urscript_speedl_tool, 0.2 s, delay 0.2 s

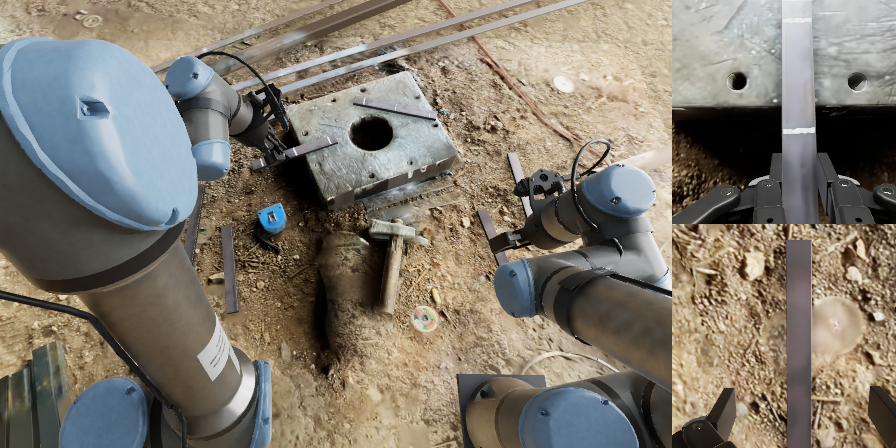R 382 746 271, -2 99 10, 98 0 19, 88. L -122 743 503, 39 91 15, 37 0 -93, 25. Camera 831, 0 92 40, 100 -1 0

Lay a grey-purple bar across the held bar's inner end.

speedl(in_tool([0.009, 0.000, 0.038, 0.01, -0.06, 0.04]), a=5) # right
rq_move(0) # right
speedl(in_tool([0.000, 0.000, 0.000, 0.00, 0.00, 0.00]), a=5) # left
rq_move(255) # left
